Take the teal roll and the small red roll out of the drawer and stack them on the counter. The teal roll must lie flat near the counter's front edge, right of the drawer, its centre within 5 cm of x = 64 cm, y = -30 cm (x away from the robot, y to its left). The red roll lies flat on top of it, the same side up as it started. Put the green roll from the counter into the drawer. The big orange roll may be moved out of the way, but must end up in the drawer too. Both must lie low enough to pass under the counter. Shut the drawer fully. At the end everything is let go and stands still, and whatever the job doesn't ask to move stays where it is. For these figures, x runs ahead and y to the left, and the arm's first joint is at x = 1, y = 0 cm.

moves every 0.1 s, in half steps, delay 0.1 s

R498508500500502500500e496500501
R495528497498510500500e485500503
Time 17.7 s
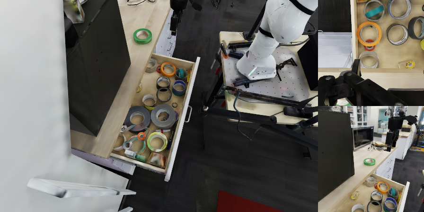C562 R521641428500600502471501404083e635538422

R491558494496522501500e468500505
R486594491496538501500e447502507
R486628487494550501500e428504509
R491654484492562500500e412508510
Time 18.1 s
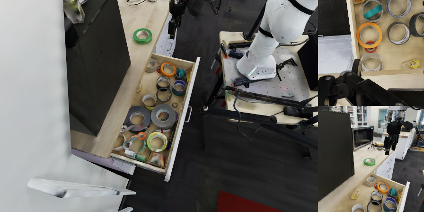C562 R520649428500600501461501408083e631539422

R499672484492570500500e399512511
R513680486492576498500e392518508
R527680489494580499500e390524505
R538674494498582500500e391530501
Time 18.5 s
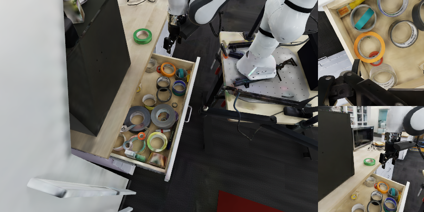C562 R521674426500600498432499427083e617540424

R549662498500582500500e396534498
R556646504502578498500e405536494
R558626506502570498500e416536492
R553602509504562501500e428534491
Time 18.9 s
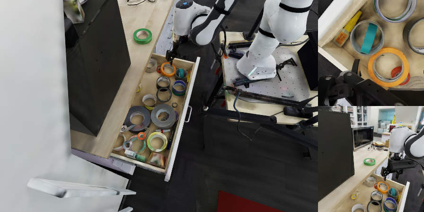C562 R529699426501600498409500458083e602545424

R545576512504550501500e445528490
R531550509503536503500e465520492
R515524505503522503500e483510494
R504508501502512502500
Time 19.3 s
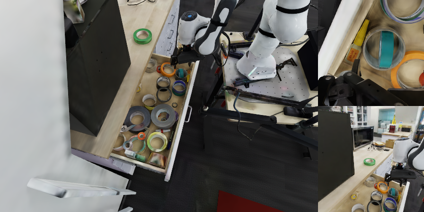C562 R535711428501600499402501480083e593549423

R500498500502506502500
R498496500
R498496500
R498496500
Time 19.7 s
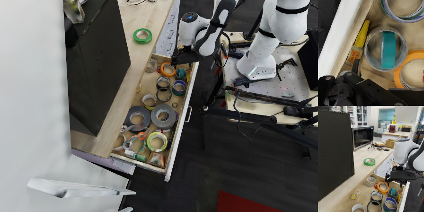C562 R536712428501600500401501483083e592550423

R500496500
R502496500
R504496501
R504498501
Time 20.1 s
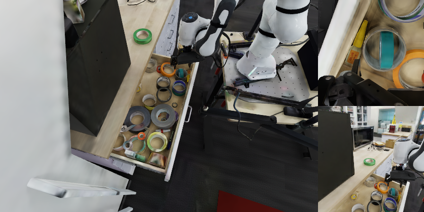C562 R535712428501600500401501484083e592550423

R504496501
R502496500
R500496500
R500496500
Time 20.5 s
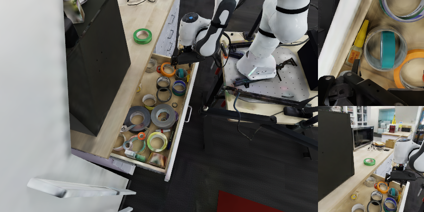C562 R536712428501600500401501484083e592550423

R500496500
hold
hold
hold
hold
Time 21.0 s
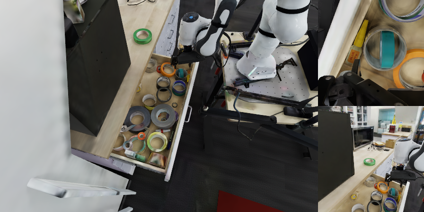C562 R536711428500600500401500484083e593549423

hold
hold
R491516502500500500467
R483534504500498500467
R483546504500498500467
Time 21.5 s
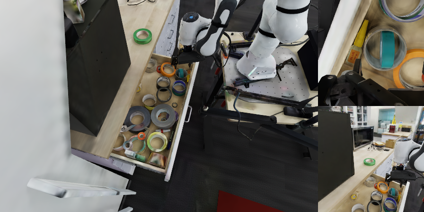C562 R536711428500600500401500484075e592550423

R485558505500498500477
R485562503498498500486
R487562501
R487554501
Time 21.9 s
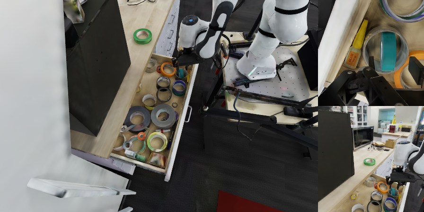C562 R536715428500600501401500484047e588552423

R489546502
R491536502
R494528501
R494522501
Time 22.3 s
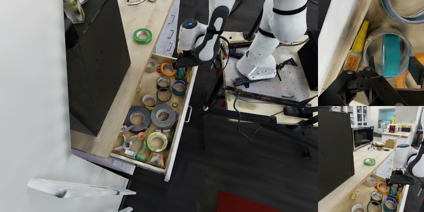C562 R536720428500600501401500484047e584555423

R491518502
R491518502
R491518502
R492518500498498500460
R492518500498498500460
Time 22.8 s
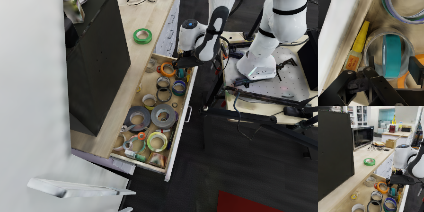C562 R536720428500600500401500484046e584555423

R492516500498498500460
R491514502500500500465
R494508501500500500474
R496506499500500500479
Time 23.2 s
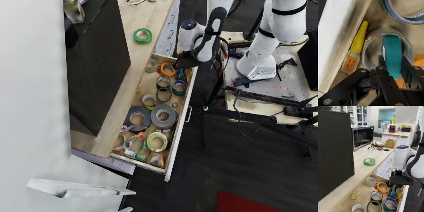C562 R535721428500600500401500483021e583556424

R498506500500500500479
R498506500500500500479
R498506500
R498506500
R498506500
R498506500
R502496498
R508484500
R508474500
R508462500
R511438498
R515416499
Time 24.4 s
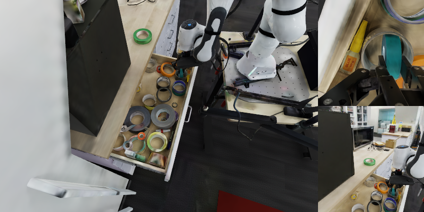C562 R535721428500600500401500483021e584556424

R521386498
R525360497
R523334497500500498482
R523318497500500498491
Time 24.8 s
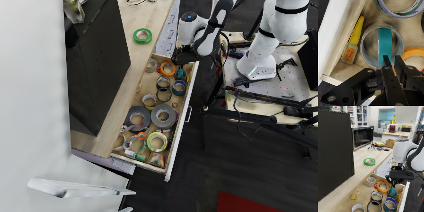C562 R533710429499600499401499483005e593549424

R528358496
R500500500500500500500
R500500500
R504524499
